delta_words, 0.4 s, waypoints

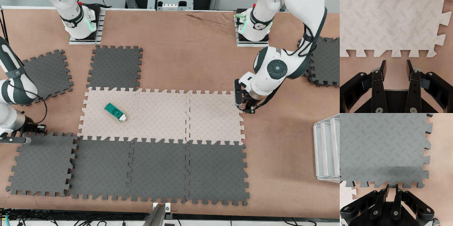R -653 994 244, 4 100 -1, -100 4 4, 26. L 369 967 366, 2 100 -1, 3 1 100, 42. Camera 1041, -1 95 32, 100 1 0

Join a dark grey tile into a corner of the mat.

R left 8 down 10 near 6 tipaway 1 tipleft 3 close 25 L up 1 near 1 tipaway 0
